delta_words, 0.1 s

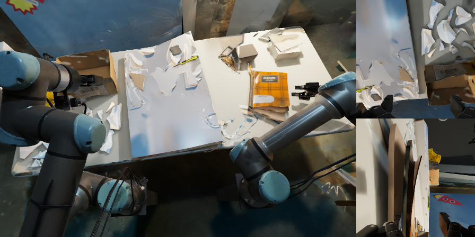R 651 947 579, -96 20 18, -18 -98 9, 60. L -330 565 384, -2 87 49, -100 1 -5, 88. Camera 1023, -1 92 40, 100 2 0

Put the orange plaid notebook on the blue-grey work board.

R left 1 down 3 away 1 tipaway 0 close 1
